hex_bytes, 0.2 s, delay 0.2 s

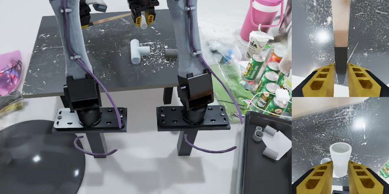R -5 518 795, 2 100 -4, 96 -1 27, 24. L -233 517 784, -1 100 2, 44 2 -90, 20. Camera 586, 1 77 64, 100 -1 0

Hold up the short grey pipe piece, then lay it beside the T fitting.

8077FF802800800800FFF8077CF8047F17F4884FFF
